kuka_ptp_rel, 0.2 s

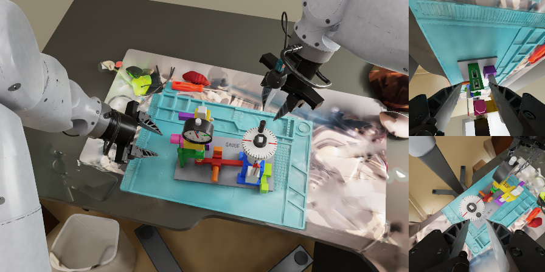R joints 29 -81 -54 -61 66 -23 76, 455 -39 239, -25 24 -94, 69 72 1, 29. L joints -32 -73 106 -94 92 52 23, 407 199 116, 13 -64 -76, 99 3 15, 51. Camera 83 40 790, 47 7 -88, 16 -99 0

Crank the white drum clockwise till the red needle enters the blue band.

R: PTP_REL {A1 0.10, A2 -0.13, A3 -0.26, A4 -0.01, A5 0.23, A6 -0.13, A7 -0.07}
R: GRIP(30.1)
L: PTP_REL {A1 -0.29, A2 1.63, A3 -2.86, A4 0.68, A5 -0.42, A6 -4.09, A7 3.17}
L: GRIP(51.0)
